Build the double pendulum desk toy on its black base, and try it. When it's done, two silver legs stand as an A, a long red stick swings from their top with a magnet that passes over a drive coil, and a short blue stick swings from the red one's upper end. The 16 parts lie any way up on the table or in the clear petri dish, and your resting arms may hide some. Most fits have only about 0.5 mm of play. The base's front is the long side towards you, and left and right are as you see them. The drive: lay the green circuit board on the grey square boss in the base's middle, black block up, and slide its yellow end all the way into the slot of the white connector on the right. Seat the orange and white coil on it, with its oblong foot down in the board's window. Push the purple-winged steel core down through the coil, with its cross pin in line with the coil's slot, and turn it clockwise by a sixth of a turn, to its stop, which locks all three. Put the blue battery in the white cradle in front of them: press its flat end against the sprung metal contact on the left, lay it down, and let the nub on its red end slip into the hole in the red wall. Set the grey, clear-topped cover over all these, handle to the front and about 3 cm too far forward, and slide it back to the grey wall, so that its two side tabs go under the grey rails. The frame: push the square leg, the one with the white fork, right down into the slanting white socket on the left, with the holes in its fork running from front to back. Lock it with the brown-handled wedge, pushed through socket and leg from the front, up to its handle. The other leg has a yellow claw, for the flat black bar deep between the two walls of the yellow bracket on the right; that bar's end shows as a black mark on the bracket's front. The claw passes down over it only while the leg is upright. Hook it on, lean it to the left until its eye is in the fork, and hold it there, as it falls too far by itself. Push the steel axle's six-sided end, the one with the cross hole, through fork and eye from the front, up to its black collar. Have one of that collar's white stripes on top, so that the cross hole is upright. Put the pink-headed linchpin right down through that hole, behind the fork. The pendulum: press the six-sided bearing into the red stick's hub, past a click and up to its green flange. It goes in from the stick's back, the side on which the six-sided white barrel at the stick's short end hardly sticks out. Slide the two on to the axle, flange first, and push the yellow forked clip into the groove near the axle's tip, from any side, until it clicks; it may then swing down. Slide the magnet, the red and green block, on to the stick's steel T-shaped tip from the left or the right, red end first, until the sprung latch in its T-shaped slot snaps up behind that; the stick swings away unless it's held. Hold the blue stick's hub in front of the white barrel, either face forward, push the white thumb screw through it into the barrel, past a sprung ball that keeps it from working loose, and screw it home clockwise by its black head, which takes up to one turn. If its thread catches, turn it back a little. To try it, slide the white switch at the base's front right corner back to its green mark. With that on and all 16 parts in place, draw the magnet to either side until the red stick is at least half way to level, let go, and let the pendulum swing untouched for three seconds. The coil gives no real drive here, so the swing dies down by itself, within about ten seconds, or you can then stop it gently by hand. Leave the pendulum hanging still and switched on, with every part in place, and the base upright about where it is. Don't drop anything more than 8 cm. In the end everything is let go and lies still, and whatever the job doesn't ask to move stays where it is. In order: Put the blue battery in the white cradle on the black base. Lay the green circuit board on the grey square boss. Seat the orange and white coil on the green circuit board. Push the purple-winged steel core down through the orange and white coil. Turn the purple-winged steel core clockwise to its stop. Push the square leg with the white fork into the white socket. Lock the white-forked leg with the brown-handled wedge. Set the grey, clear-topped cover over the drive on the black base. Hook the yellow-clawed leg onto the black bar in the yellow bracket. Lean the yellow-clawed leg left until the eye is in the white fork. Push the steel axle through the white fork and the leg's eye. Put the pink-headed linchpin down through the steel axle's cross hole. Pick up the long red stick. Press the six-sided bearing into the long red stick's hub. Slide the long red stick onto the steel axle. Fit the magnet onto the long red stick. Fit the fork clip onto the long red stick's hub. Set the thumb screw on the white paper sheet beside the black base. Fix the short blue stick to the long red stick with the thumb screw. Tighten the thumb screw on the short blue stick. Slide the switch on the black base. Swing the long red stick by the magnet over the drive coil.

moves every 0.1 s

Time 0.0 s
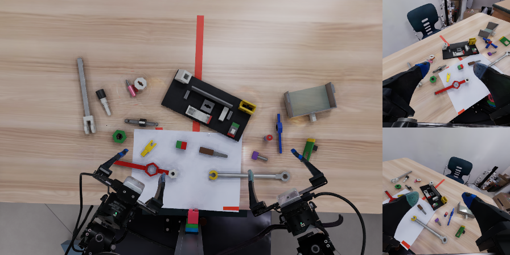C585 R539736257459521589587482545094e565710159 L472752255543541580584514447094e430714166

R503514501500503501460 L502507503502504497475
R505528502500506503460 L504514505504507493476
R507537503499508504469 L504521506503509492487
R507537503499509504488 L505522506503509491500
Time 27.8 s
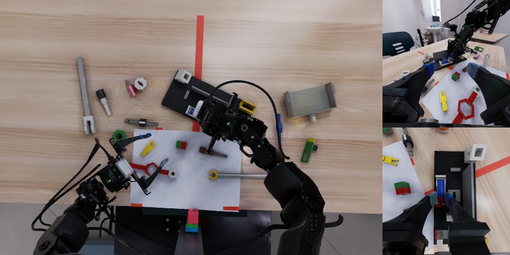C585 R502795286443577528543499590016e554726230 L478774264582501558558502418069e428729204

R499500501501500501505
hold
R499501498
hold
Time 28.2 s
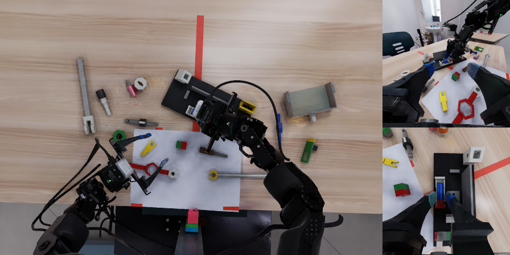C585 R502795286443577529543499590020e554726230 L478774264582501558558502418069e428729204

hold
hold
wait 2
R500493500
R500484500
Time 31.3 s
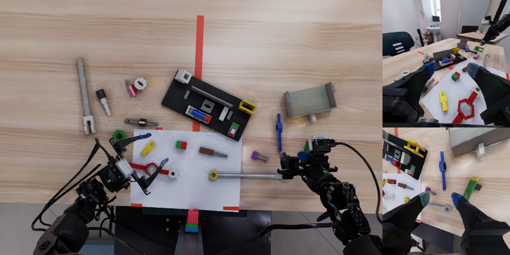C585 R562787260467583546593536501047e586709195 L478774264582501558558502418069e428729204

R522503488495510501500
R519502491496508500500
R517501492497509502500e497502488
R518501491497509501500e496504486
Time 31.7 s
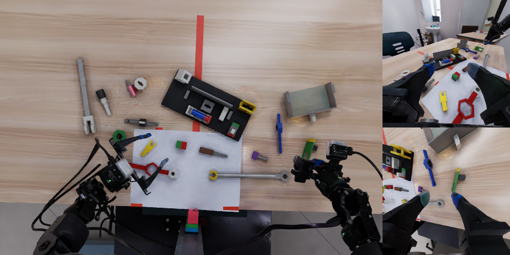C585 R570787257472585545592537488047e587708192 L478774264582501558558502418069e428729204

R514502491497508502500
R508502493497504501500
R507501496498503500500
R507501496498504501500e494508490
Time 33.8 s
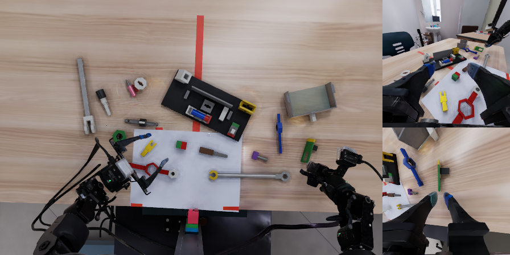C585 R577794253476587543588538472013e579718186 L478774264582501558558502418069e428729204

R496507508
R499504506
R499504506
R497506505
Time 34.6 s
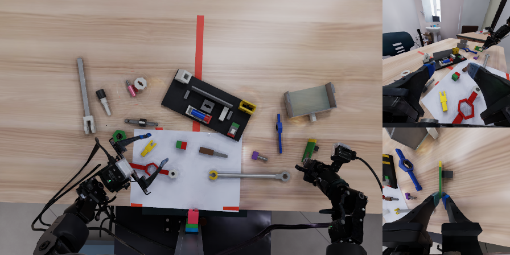C585 R575799256475586544587540472003e574724189 L478774264582501558558502418069e428729204

R500499503
R500499502
R500499502
R501499502
hold
R500499502
R500499502
hold
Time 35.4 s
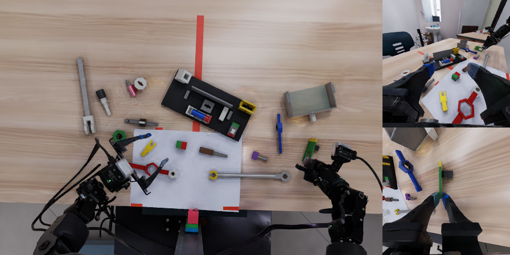C585 R575799256476586545587539471003e574724189 L478774264582501558558502418069e428729204

hold
hold
hold
R497488500502498498497 L502487494502503504476
R495475500503497496497 L505475488503506508476
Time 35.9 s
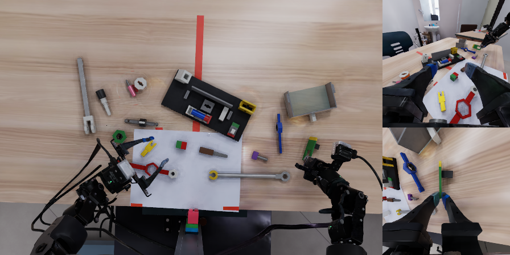C585 R574795257477586546588538473003e574724188 L479772262583504556555504417053e425727203

R490478500506494492497 L505466484506508511486
R487487499508492488497 L508465482506510512500
R487494497505493492497 L507474486504508508500
R484496496505493491497 L507476485505508508500
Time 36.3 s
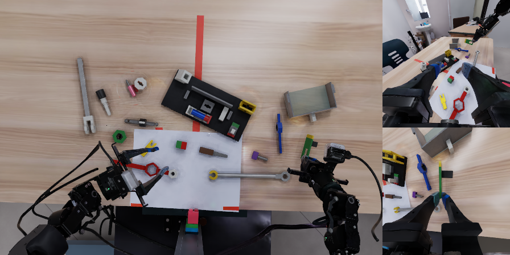C585 R571789258485584553595527484003e575721182 L482761256588513546544517412045e416716200

R485495498508492487497 L507478481506510513500
R479494497508490487497 L508476478507512514500
R480494497508490487497 L509478478507512514500
R480493498509490487497 L510486478507512514500
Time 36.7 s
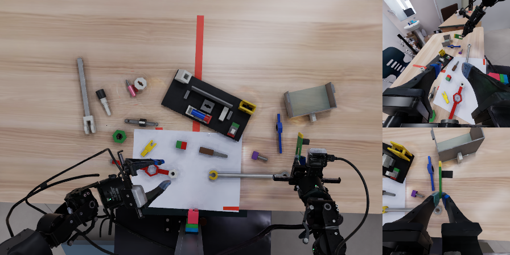C585 R565786259495578563600507499003e574720178 L485753248590528534525532409045e410705200

R480495497509490488497 L510492479507512514500
R481495497510489489497 L518501488504508510500
R482495497510489489497 L525507496502505505500
R483496496510489490497 L519503500
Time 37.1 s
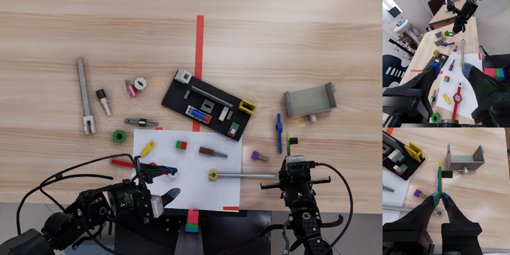C585 R559783259498567574598488514003e572720176 L491754244589537527512539409045e410706200

R483495496511489490497 L506499501
R484496496511489490497
R484497496510489491497
R485498496510489490497
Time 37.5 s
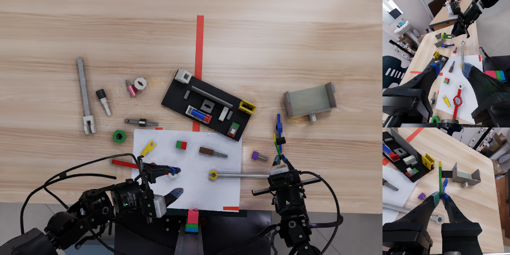C585 R552779260494553585592470525003e572720175 L492754244589536527512539409045e411707200

R485497496511489490497
R485497496510489490497
R486497497510489490497
R486497497511488491497
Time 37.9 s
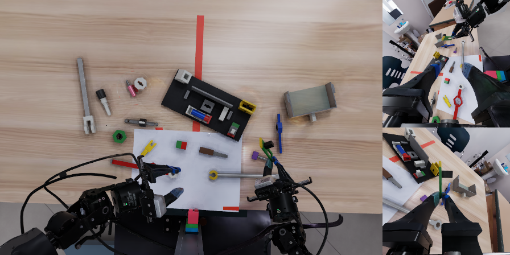C585 R546777259486540591581452533003e571721175 L492754244589536527512539409045e411707201

R486496498511487492497
R487496499511487492497
R487496499511487491497
R488496499511487491497
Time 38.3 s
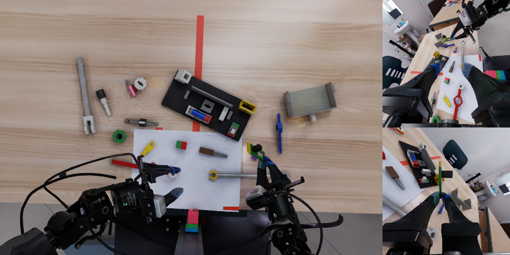C585 R541775259473526593568437538003e570722176 L492754244589537527512539409045e411707201

R487496499511486492497
R487496499511486492497e495506503
R488496499511486492497e494506502
R489496500510488492497
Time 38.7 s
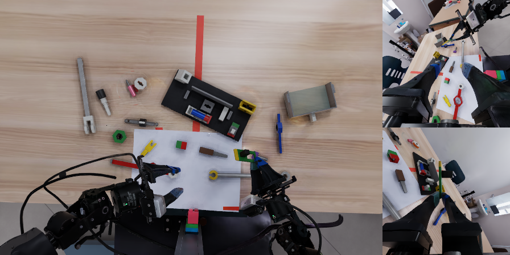C585 R535773258458516589554425539003e569724178 L492754244589537527512539409045e411707201

R489496500511487491497
R488495500511486492497
R488497499510486492497
R488496499509485492497e498504507
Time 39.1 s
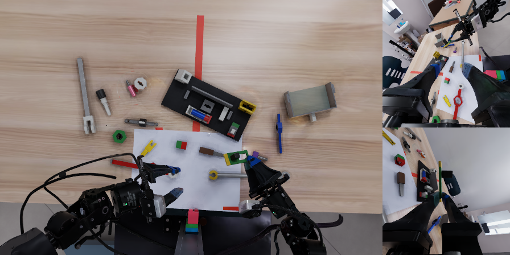C585 R530770258443507582537413534003e570725182 L492754244589537527512539409045e411707201

R488496499509484492497e498504506
R490495500509486492497
R489496500509485492497
R489496499509484492497
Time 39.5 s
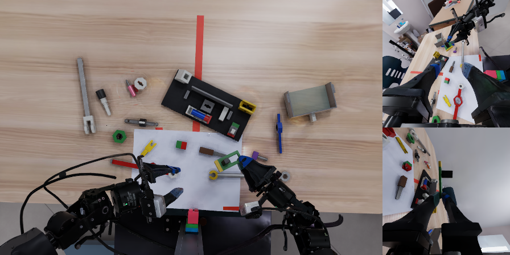C585 R525768258426504568520406528003e570727186 L492754244589537527512539409045e411707201

R489496499508485492497
R489496499508485492497e499503510
R488495499509484492497e498504510
R490494501509485492497
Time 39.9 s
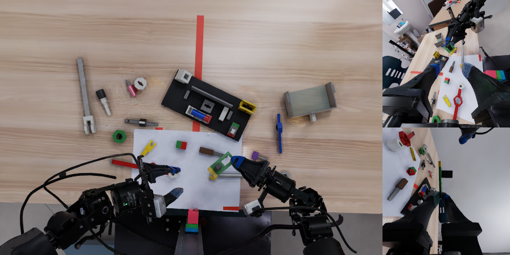C585 R519766257412507548501401516003e570728191 L492754244589537527512539409045e411707201

R489495500509485492497
R488496498508484491497
R488496498507484491497
R489495499507484491497
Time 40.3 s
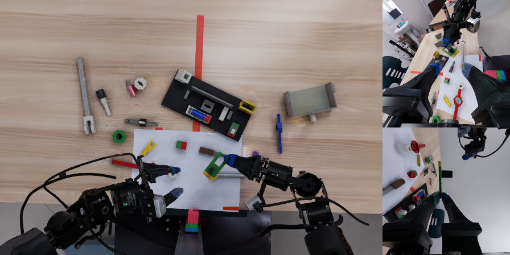C585 R514764257405514529487401503003e571728197 L492754244589537527512539409045e411707201

R489495499506483491497e498502515
R489495499506483490497e498501515
R488494501506485491497
R488494499506484491497
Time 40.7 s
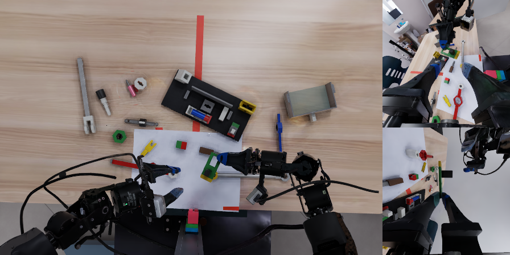C585 R510763257404526508473404489003e571728204 L492754244589537527512539409045e411707201

R488495498506483490497
R487495499506484490497
R488494499505485491497
R492496498503490495497e505491517
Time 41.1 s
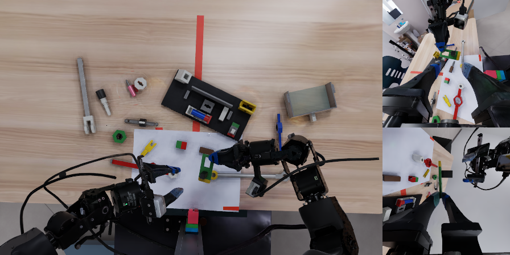C585 R505761256408538490465409476003e570727212 L492754244589537527512539409045e411707201

R494497499503492495497e506489517
R497501497503490493497
R494498499503490494497
R495499499502493496497
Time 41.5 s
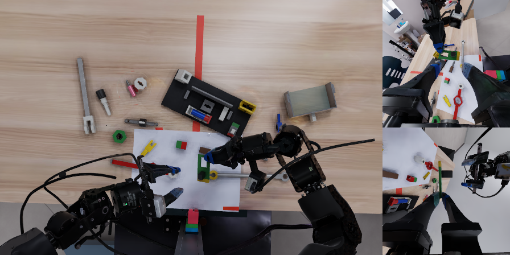C585 R504760256413545482462413468003e571724217 L492754244589537527512539409045e411707201

R495499498502493496497e503489515
R495499498502491494497e504487518
R498499500503493494497
R499500500501497497497
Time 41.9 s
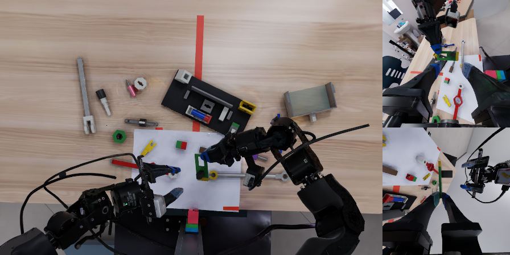C585 R502759256418551475460417460003e571721223 L492754244589537527512539409045e411707201

R499502497
R500501498
hold
R501501499
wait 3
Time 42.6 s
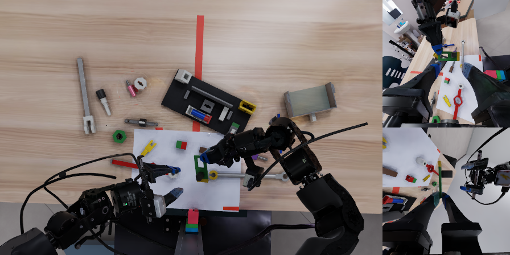C585 R501759256418551474461417460003e571721224 L492754244589537527512539409045e411707201

L510503499500500501478
L517506499499500501478
L518502498499500498488
L514502500499500499500
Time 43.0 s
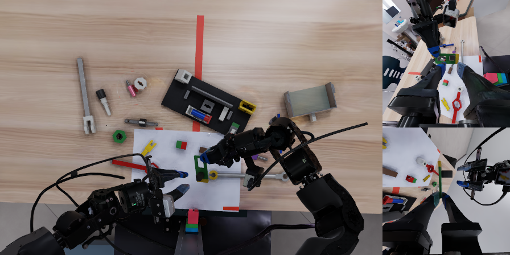C585 R502759256418551474460417460003e571721224 L497756244588539527511538408024e413712201

L513503501
L512502501
L509502501
L508503501
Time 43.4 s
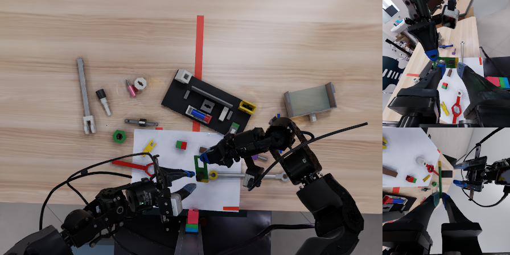C585 R502759256418552474460417460003e571721224 L500757244588539527511538408024e415715201

L508503502
L508503502
L508502502
L506501501
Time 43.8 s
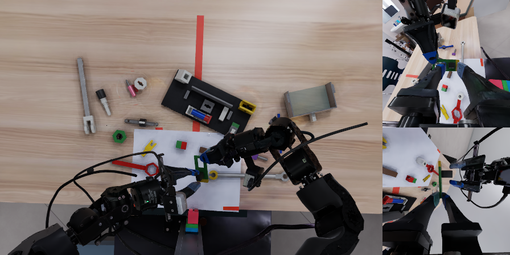C585 R502759256418552474460417460003e571721224 L503759245588539527511538408024e417718201

L503500501500500500476
L502500501500500500476
L502499501500500499486
L502499500500500499487
L502499500500500499487
hold
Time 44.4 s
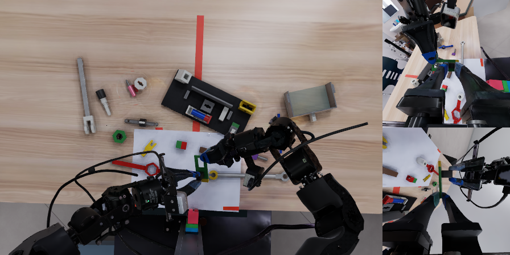C585 R502759256418552474460417460003e571721224 L503759245588539527511538408014e417718202

hold
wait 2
R500500499500500500514
R500500500500500500508
hold
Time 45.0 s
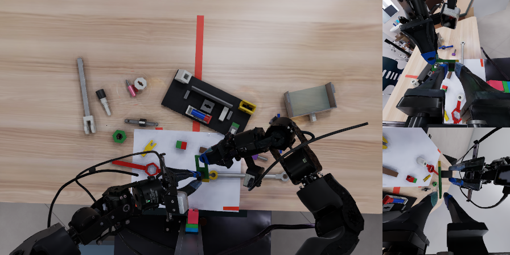C585 R502759256418552474460417460012e571721224 L503759245588539527511538408014e418719202

hold
hold
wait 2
R511494503
R522487506
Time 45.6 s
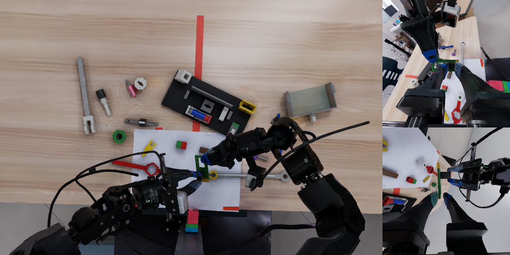C585 R502759255418551472461417461011e571721223 L503759245588539527511538408014e418719202

R527486510497505502540
R525488509493508504540e514486498
R519498504489510505540e511490497
R514504502487511505525
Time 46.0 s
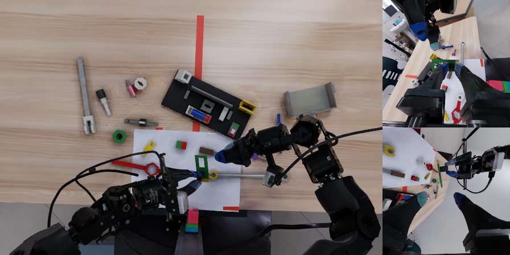C585 R512754258413542477463410475062e576716222 L503759245588539527511538408014e418719202

R510506500486512506512
R509507498486512505500
R511507498485512505500
R510505499485512506500
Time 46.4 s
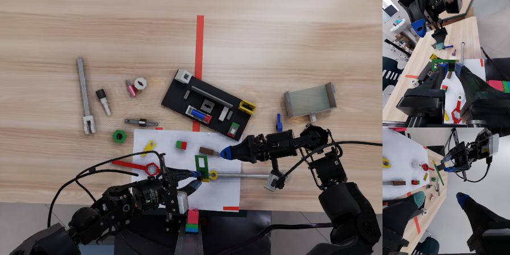C585 R515755258406530484470405500069e577717219 L503759245588539527511538408014e418719202

R510506499485512506500 L501504507497495501490
R510506499485512505500e504498495 L503508514495491502490
R511507499485511505500e504497496 L506511521493487501490
R511508498485510505500 L506512526493484501490
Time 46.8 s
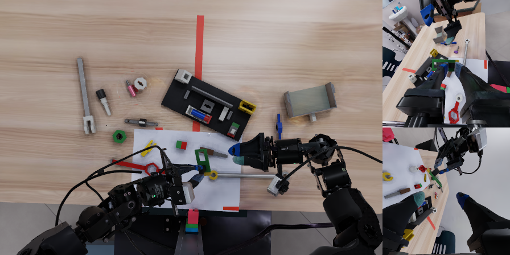C585 R519757258402519495480405524069e578717216 L505763250583544534523530407014e421723202

R510506499485511505500 L505514527492484502490
R510508497484511505500 L505514527492484502490
R511507499484511506500 L505513528492483502490
R511507498485511506500 L506513527492483502490
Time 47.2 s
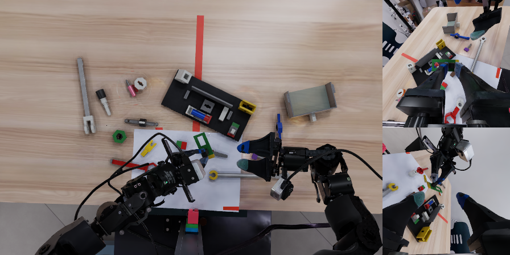C585 R523759258401511506494412547069e578719213 L507769261572551547543520412014e430730203

R510506498485511506500 L506513527492483502490
R510506498484510506500 L505514527492483502490
R510506499484510506500 L505514527492484502490
R510506499485511506500 L505514527491484502490
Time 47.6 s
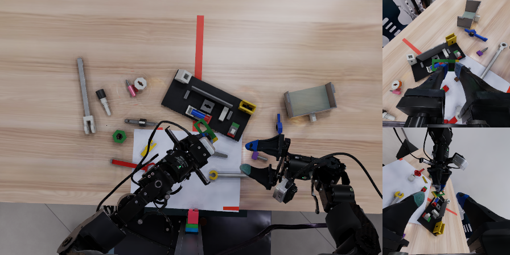C585 R526761257402504519510425565069e578720210 L509775271558560555562512422014e440736206

R510507498485511506500 L505514527491483502490
R511507498485510506500 L505514527491483502490
R511507499485510506500 L506515526491483502490
R511507499485511506500 L505515526492483502490
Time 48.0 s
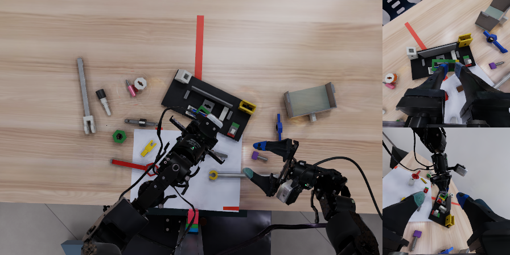C585 R529762257405500531525440576069e578721207 L511780280544567559577506436014e451739211

R511507498485511507500 L505515524492484502490
R511507497485510507500 L504516524491484502490
R507505498491506504500 L502510515494491501490
R507504499492505503500 L501512509496494501490
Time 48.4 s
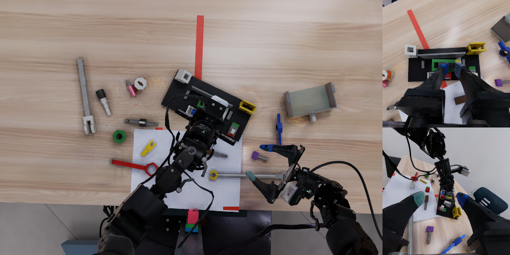C585 R533765257410499544540459582069e578721203 L513785289531574559588502452014e462738218

R508503501490507505500 L500517507497494501490
R507504498491507504500 L502515507497495500490e506495514
R508506498489508505500 L501508504498497500490e498495513
R509505498487509507500 L499502503
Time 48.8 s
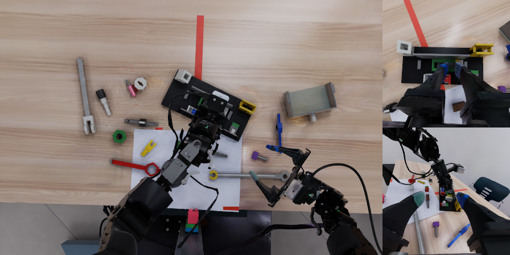C585 R537766257416500554552475582069e579721200 L514790291528576558590500457014e464737222

R506504498492506504500 L497501501
R505503498493505503500 L497501500
R507503500492506505500 L498501500
R507504498491506506500 L497501500
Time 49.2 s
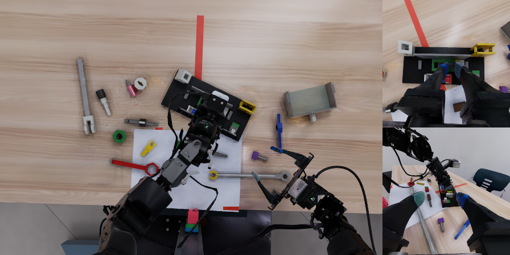C585 R539768257420501560560489579069e579720198 L514790291527576559590501457014e464736223

R505503499494505503500 Le493497507
R504504498494504503500 Le493497508
R506503499493506505500 L500499502
R505503499494505503500
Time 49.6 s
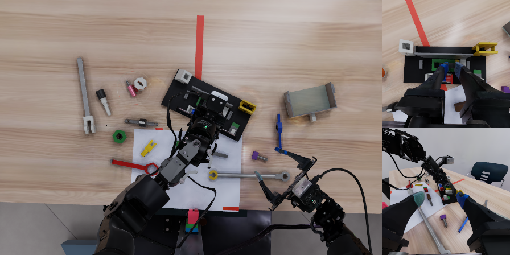C585 R541769256425502566566499575069e579720196 L513790291527576559590501457014e462736224

R501502498497501501500
hold
hold
hold
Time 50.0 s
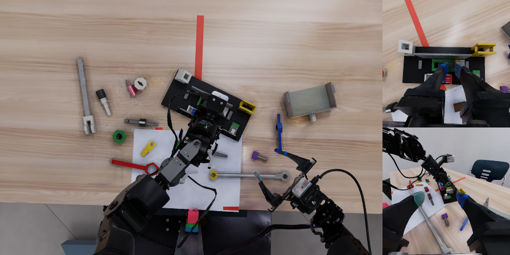C585 R541769256425503566566501575069e579720196 L513790291527576559590501457014e462736224

hold
hold
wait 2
L498503499499500501490
L497506499498500501490
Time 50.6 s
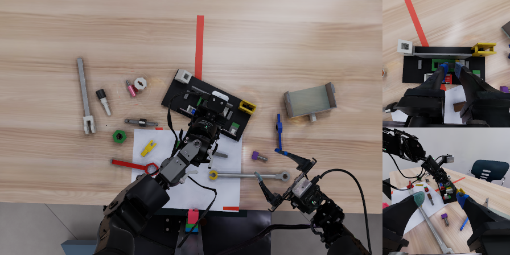C585 R541769256425503566566501575069e579720196 L513790291527576558590501457014e462736225

L498508498497500501490
L499505498
L501501499
L502501498e498498504
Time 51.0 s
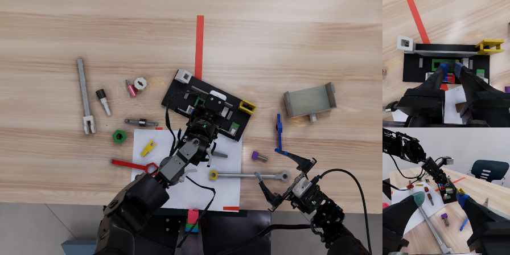C585 R541769256425503566566501575069e579720196 L512792291526578557591500458014e462736225

L502501498e498498504
hold
L498501501
hold
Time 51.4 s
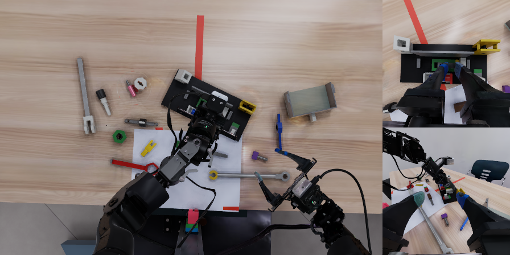C585 R541769256425503566566501575069e579720196 L513792291527578557590500457014e462735226

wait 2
L502501498
L505501497
L505501497
L506501495499500501490
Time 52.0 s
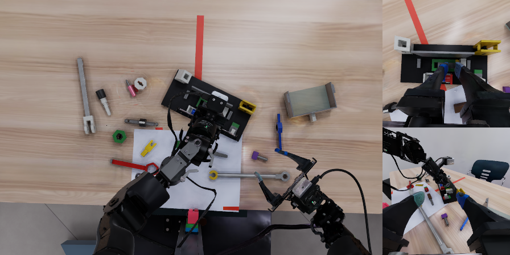C585 R541769256425503566566501575069e579720196 L513792291526578557591501458014e462735226

L509501494
L509502494
L507501495e500498505
L505501495e499498505
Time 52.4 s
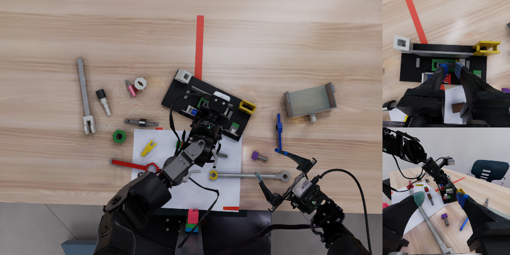C585 R541769256425503566566501575069e579720196 L514792291524578558591502459014e463735227

L506501496
L505500496
L505500496
L505501496
L504501496
L500500500500500500490
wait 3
L498500501500501499490
L495500502499502498490
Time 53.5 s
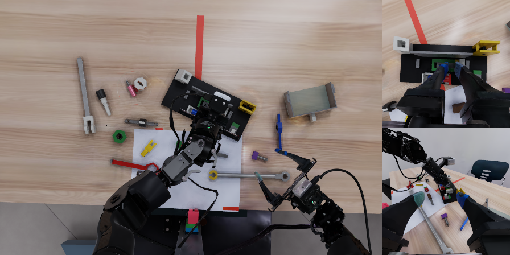C585 R541769256425503566566501575069e579720196 L514792291524578558591502459014e462734227

L494500502
L494500503
L494500503
L494500503
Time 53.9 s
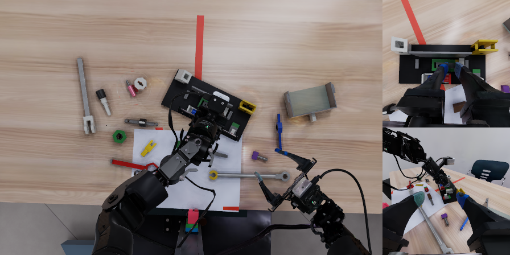C585 R541769256425503566566501575069e579720196 L514792290528578556590500456014e461734227

L494500503
L494500503
L494500503
L495500503
L496500503
L498500502
